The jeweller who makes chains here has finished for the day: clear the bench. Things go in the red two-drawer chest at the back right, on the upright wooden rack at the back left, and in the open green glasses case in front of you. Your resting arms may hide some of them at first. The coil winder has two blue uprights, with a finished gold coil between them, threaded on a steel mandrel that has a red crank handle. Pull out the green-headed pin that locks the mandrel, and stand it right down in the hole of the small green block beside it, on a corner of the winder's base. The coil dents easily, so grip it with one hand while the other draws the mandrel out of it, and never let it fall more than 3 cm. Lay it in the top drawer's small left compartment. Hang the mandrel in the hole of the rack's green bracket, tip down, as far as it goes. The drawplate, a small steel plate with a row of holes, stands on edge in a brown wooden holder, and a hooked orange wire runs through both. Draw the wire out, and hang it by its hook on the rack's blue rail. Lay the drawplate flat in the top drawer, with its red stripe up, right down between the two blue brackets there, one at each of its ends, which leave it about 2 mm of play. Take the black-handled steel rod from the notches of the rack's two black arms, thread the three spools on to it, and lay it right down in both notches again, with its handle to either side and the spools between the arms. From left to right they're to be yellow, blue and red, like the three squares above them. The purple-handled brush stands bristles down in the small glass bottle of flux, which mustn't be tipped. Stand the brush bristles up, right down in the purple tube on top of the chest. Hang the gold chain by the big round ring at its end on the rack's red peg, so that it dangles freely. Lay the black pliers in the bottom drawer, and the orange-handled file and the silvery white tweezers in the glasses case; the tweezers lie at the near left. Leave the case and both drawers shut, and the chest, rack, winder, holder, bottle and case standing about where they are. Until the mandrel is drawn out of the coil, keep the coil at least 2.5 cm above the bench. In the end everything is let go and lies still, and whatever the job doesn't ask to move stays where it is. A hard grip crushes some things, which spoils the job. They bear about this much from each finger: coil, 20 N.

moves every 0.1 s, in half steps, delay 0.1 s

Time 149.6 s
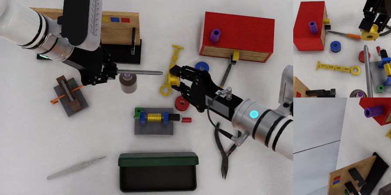C575 R512691313429541557512587453031e573654212 L482698317549587498490503401016e433626267

R504500504 L509498491494502496490
R496500502 L510498493494502498490
Re530490506 L508498495
Re530490506 L506496500
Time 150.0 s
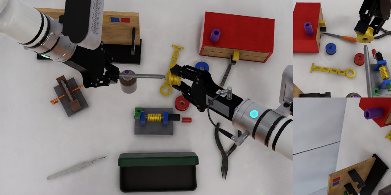C575 R511691313428541557512587453031e576653213 L483698315550587494489500401016e434625268

R508500503 L502498502
R504498504
hold
L504496502
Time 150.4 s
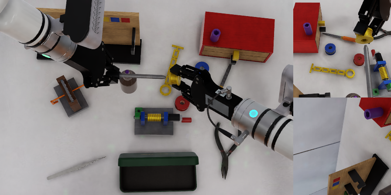C575 R512691313429541557512587453031e579653213 L483698315550587494489500401016e435624269

hold
hold
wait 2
R496500500500496502490
R490500501498492502490
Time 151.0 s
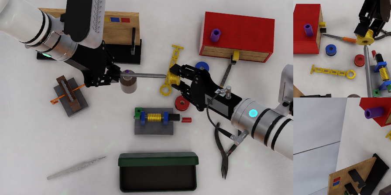C575 R511691313428540556512587453031e579652214 L483698316550587494489500401016e435624269

R482502503
R476504504e509494513
R462510503e505496512
R456510505
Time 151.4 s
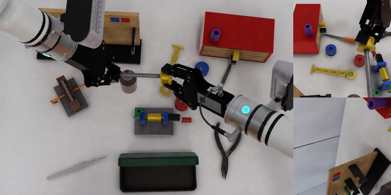C575 R505692314427541554513587452031e579652217 L483698315550587494489500401016e435624269

R470506504
R470506502
R470508504e503496514
R464506503e507494518
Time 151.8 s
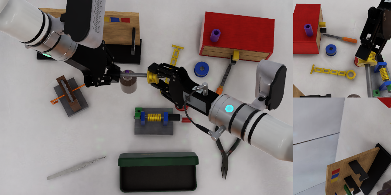C575 R498694315426541554513587452031e578652220 L483698315550587494489500401016e435624269

R484504505
R488504503
R486504501
R482504501e509494513
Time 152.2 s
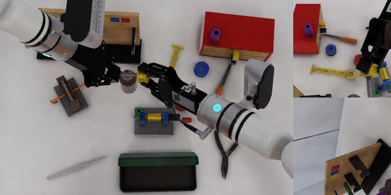C575 R496694315427541554513587452031e578651222 L483698316550587494489500401016e435624269

R484504501e513492515
R490502503
R490504503
R486504503
